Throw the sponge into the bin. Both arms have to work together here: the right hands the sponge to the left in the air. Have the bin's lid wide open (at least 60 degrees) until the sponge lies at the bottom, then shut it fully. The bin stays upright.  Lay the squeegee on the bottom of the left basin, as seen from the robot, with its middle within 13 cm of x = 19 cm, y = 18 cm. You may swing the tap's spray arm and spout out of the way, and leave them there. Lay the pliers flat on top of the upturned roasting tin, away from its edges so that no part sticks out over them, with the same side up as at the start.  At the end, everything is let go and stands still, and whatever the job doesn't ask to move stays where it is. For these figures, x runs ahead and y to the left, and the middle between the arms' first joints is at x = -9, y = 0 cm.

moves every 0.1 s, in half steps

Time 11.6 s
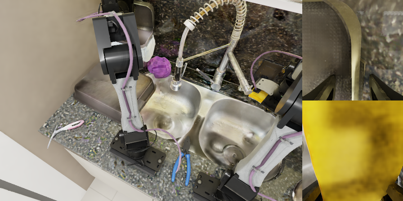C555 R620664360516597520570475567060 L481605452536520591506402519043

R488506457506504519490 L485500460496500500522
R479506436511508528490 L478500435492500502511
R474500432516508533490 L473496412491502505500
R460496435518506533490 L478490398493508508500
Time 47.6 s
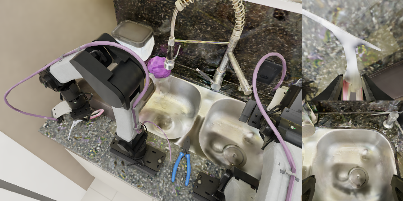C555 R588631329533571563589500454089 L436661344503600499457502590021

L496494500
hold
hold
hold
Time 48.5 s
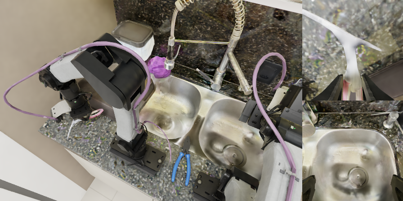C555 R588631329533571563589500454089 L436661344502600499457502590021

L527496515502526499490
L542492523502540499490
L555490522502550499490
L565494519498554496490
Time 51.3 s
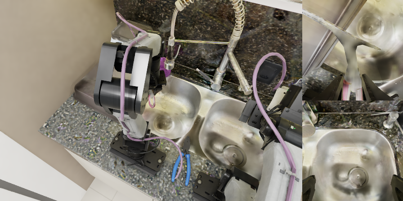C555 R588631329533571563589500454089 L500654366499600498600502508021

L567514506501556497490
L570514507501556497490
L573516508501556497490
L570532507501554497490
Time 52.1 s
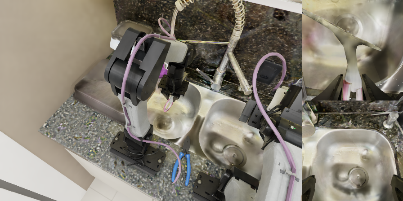C555 R588631329533571563589500454089 L520664366498600498591501460021

L514602501501516497490
L509602504503510496490
L508600507503506496490
L509600509504506495490
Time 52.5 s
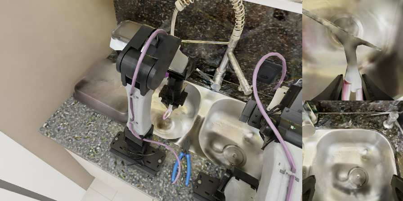C555 R588631329533571563589500454089 L520679365497600497590501457021

L507602508504504495490
L506602506504504495490
L506600506504504495490
L506598506504504495490
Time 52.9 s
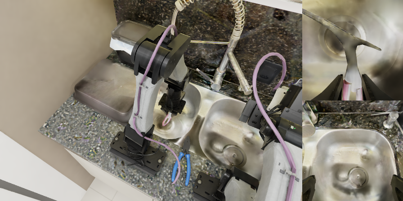C555 R588631329533571563589500454089 L520693365497600497590502457021

L506596506504504495490
L504570503504504495490
L503562501504504495490
L502554499504504495490
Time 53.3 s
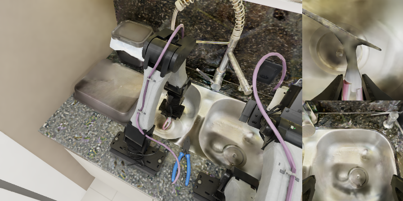C555 R588631329533571563589500454089 L521704367498600499590501457021

L499558494
L496552489
L496544489
L496538489
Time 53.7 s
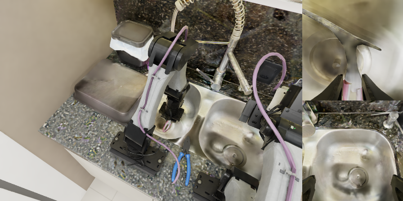C555 R588631329533571563589500454089 L521710367499600500590501456021

L496534489
L493532488
L493530488
L494530489
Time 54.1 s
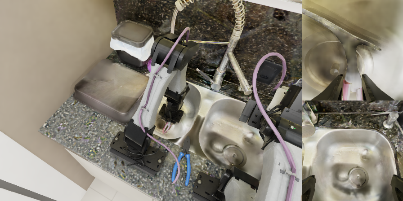C555 R588631329533571563589500454089 L521713367499600500590501456021

L496528489
L495522491
L495516491
L494512489
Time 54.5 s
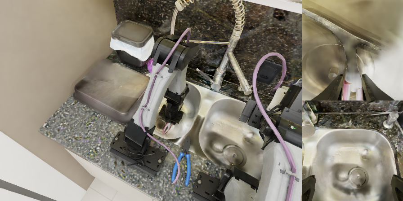C555 R588631329533571563589500454089 L521715367499600501590501456021

L493512488496504500490
L493512488496504500490
L492512486496504500490
L495510487
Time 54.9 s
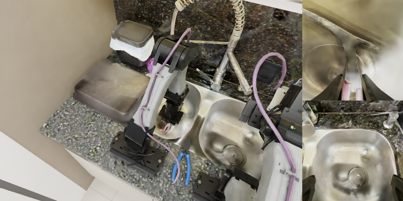C555 R588631329533571563589500454089 L521716367499600500589501455021

L496506489
L497504490
L498502492
L498502492
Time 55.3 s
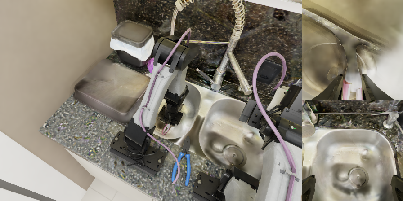C555 R588631329533571563589500454089 L521716366498600500589501454021

L497500495
L498500496
hold
hold
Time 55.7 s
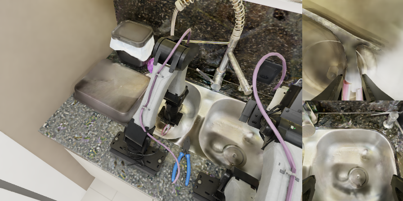C555 R588631329533571563589500454089 L520716366498600499589501454021

hold
L501500502500500500530
L501500502500500500530
L501500502500500500524
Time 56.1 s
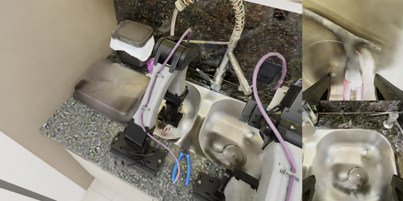C555 R588631329533571563589500454089 L520716366498600499589501454049

hold
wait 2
L501478502
L500456500
L501428502
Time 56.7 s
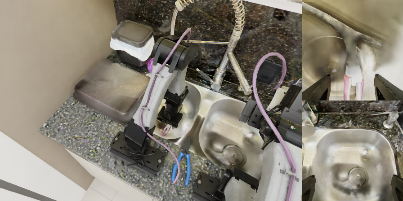C555 R588631329533571563589500454089 L520714365498600498589501454050

L506406506
L502400504
L496402493
L490406485495500503500
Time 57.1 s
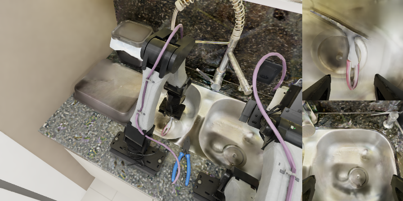C555 R588631329533571563589500454089 L522700368500600501589501454050

L489406483493500504500
L493404488
L496402493
L498400492
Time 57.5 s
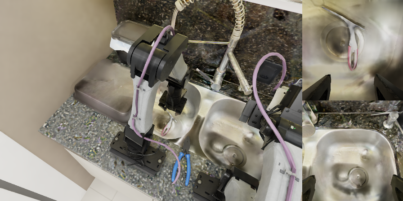C555 R588631329533571563589500454089 L521686367499600500589501454050

L497400486
L500404470
L502406462498496501500
L508414448498494501500
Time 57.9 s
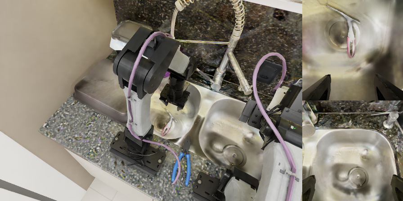C555 R588631329533571563589500454089 L522673364499600500588501453050

L510420440498490501500
L514432431498488501500
L516440425498486501500
L517450422500482500500
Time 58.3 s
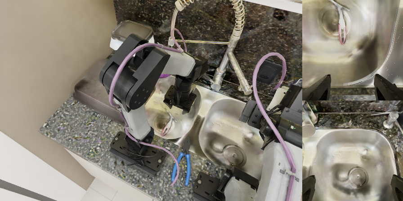C555 R588631329533571563589500454089 L526664353499600499588501453050

L516458421500480500500
L515462419500478500500
L511468416499478503500
L509470416499476503500
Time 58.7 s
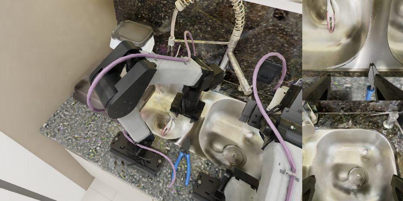C555 R588631329533571563589500454089 L530659340499600499589501455050

L507472417501476502500
L506472419500474500500
L505474422502472499500
L499480448502474499500
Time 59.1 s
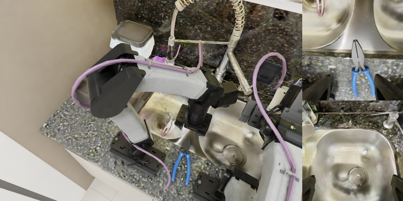C555 R588631329533571563589500454089 L533656326497600498591502458050

L497486456502474499500
L495488462501476497500
L494490460503478496500
L493492463503482496500
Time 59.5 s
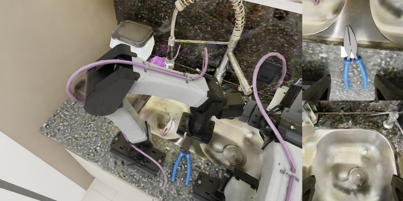C555 R588631329533571563589500454089 L533655319498600499593501465050

L489496472502482499500
L486500478503482501500
L484500484503484501500
L484500484502486499500
